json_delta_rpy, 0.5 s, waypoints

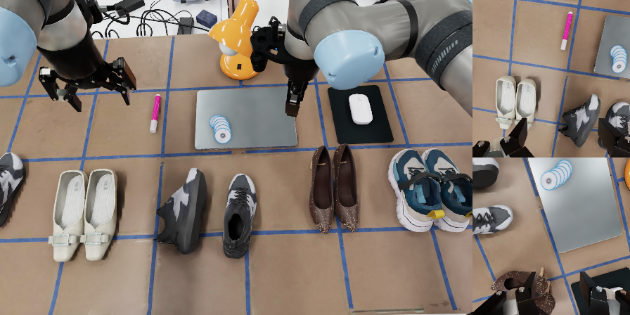R 560 -121 233, -2 -3 -100, 95 -30 -1, 58. L 509 268 326, -4 5 -100, 16 -99 -6, 87. Camera 161 -1 815, 42 3 -91, -2 -100 -4

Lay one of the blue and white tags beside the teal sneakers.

{"right": {"position": {"x": 15.4, "y": 93.4, "z": -72.5}, "rotation": {"roll": 0.9, "pitch": -0.2, "yaw": 47.7}, "grip": 0.65}}
